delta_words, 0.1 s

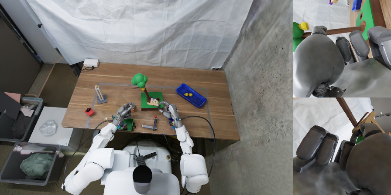R 112 1092 584, -89 18 43, -30 47 -83, 11, tips -25 -156 231, -24 -173 232, -7 -141 131, 15 -145 126, 32 -145 125. L -80 1097 591, 91 -20 36, -9 75 66, 32, tips -49 140 238, -48 180 238, -17 134 146, 1 139 144, 16 149 121. Camera 1299, 2 86 51, 100 -2 0

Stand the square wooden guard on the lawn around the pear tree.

R right 0 tipaway 0 close 11i500500500m500500500 L right 28 up 1 near 7 tipnear 6 ccw 2 tipright 7 open 2t500500500i500500500
